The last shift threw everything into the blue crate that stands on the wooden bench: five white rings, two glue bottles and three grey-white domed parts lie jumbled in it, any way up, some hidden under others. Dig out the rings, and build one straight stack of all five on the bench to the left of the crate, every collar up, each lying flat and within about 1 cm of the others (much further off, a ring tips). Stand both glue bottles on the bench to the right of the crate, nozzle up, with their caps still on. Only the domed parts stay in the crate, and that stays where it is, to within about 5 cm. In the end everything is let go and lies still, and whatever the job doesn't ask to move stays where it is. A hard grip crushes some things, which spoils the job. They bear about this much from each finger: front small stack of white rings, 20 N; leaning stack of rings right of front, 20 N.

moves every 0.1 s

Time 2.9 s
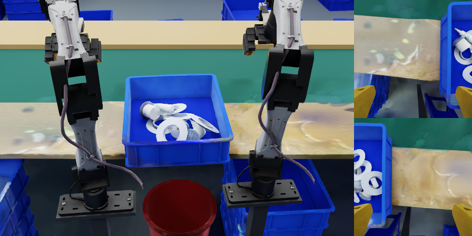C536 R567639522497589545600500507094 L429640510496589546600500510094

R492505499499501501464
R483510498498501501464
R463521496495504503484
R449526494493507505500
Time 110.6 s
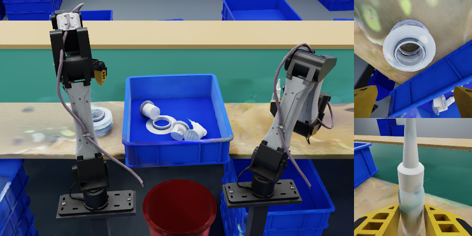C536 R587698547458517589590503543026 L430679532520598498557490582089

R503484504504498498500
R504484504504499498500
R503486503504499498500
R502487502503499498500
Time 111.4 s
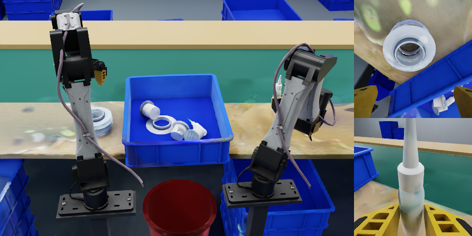C536 R588694548456515589590501544026 L430679532520598498557490582089

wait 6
R500504500499500499500
R500509500497500498500
R500513500496500497500
R501515500496500495500
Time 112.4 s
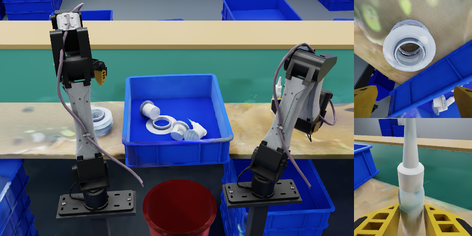C536 R588697548456518588590503544026 L430679532520598498557490582089

R501514501498500495500
R500514501500500496500
R499515501
R498519499
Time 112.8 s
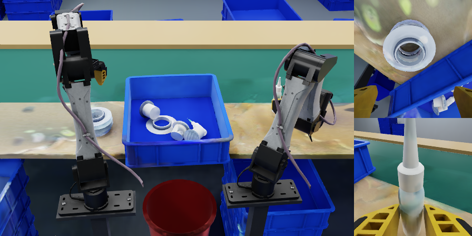C536 R589697548457518589590497544026 L430679532520598498557490582089

R498521498496500501500
R498518499497500501500
R498517499497500501500
R497517499497500501500
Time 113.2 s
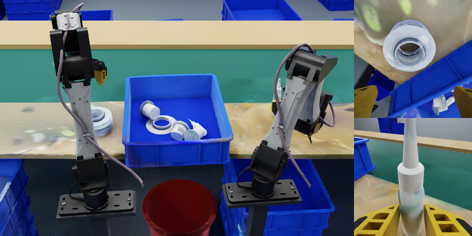C536 R589698548458518589590497544026 L430679532520598498557490582089

R497515499497500501500
R498515498497500502500
R498515498496500502500
R497515498496499502500
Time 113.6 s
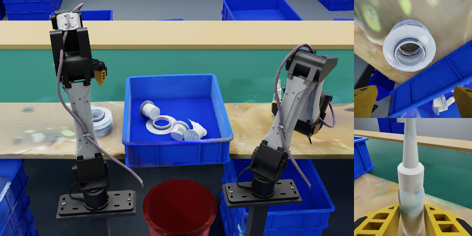C536 R589699548458518589590498543026 L430679532520598498557490582089

R497512498497499501500
R499507499
R499503500
R499502500
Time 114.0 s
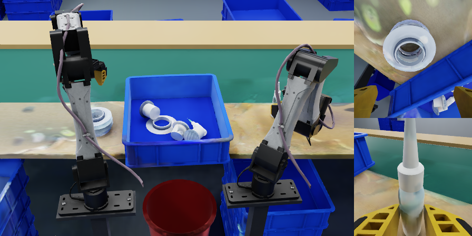C536 R589702548457520588590499544026 L430679532520598498557490582089

R499502499
R499502499
R499502499
R499502499
R499502499
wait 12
R500501499500500501524 L508499502500500501495
R500501499500500501524 L516497503501501502495
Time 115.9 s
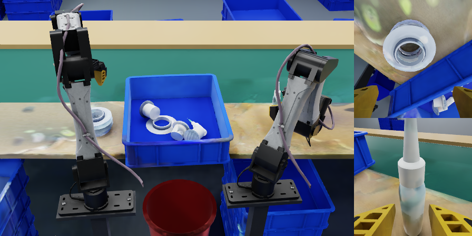C536 R588703548457521588590500544044 L430679532520598498557490581086

R500498500501500500511 L535493508502504508495
R500494501 L553489511503507513495
R500494500 L564489514505510519495
R500494500 L564491515507510523495
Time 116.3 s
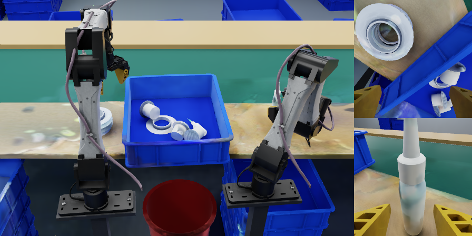C536 R588703548457521588590500544050 L450677536507600498569497572078

R501494497 L558503516508509527495
R502493495 L553514517508508529500
R505489487 L548529518508508529500
R509484480 L545536519509508528500
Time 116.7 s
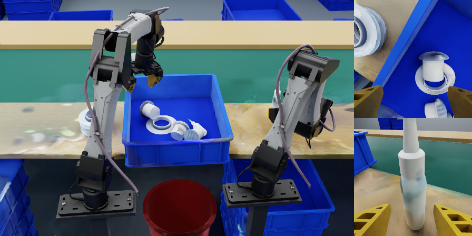C536 R589703545457522588590504543050 L472683541481598504579513559075

R512477475503499496500 L531534517508505522500
R511473474504498495500 L520530515508503517500
R508463479505497493500 L506518513507500511500
R505457484506497492500 L498510511506499508500
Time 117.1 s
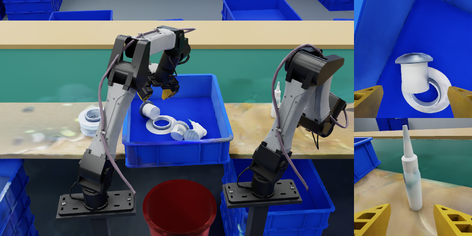C536 R593698538458523588591509541050 L480694544466594508581524554075

R503457492507497491500 L496503508505498505500
R504462497508498491500 L497500506504498503500
R505474501507498493500 L498499504504498502500
R506482502505499495500 L499500504503499501500
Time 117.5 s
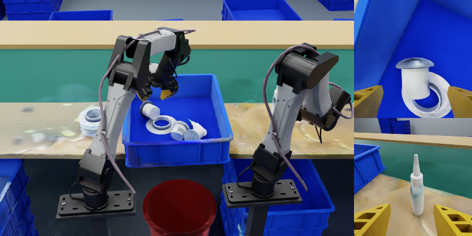C536 R593689535457522588590505543050 L479695545463592510580525555075

R506487502504499496500 L499500503503499501500
R506487503504499495500 L498500502
R506486503504499495500 L498500501
R506486504504499495500 L498500499
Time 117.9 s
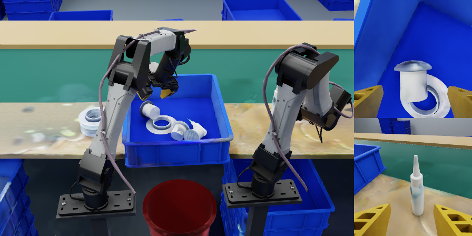C536 R593688535457522588590504543050 L479695546463592512579524556075

R505488503504499495500 L498501498
R503493501502500497500 L499501498
R501498500
hold
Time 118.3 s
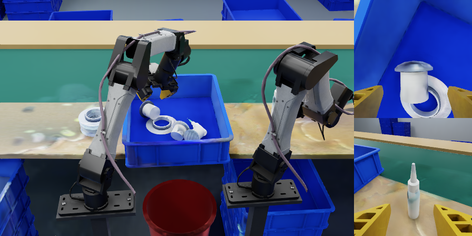C536 R594686536457521588590499544050 L479695546462592512579525556075

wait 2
L500498500
L500498500
L500498500
L500497500
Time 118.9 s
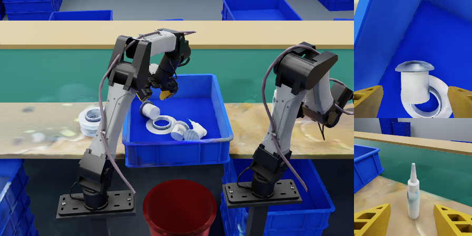C536 R594686536457521588590499544050 L478696546462592511579526556075

L501497501
L501497501
L501497501
L501497501
L501497501
L501497501
L501497501
L501497501
L501497501
L499501501501499500500
L497505502502499500500
L494513503503498501500
L489521500502497503500
L486526498500498503500
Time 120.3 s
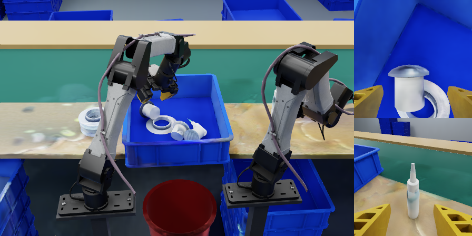C536 R594686536457521588590499544050 L479699548463591516579522558075

L485527498499498503500
L484523499498498503500
L484520500498499503500
L486519500498499502500
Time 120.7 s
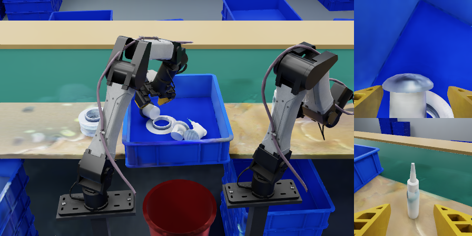C536 R594686536457521588590499544050 L476704548462591517577522559075

L488519498497500502500
L490517496496500502500
L491515496496500502500
L492514496496500502500
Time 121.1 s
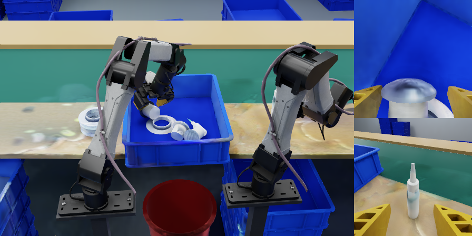C536 R594686536457521588590499544050 L475705549462591517577521560075

L492514496496500502500
L492514495496500502500
L492514495496500502500
L492514495496500502500
L494511496497500502500
L497509498
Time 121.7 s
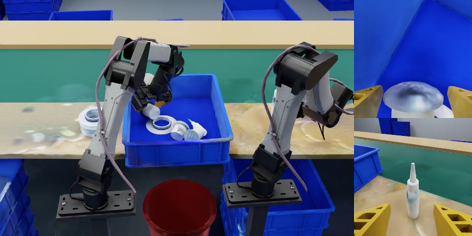C536 R594686536458521588590499544050 L473707548461591515577523560075

L498507498
L499507499
L499506499
L499505499
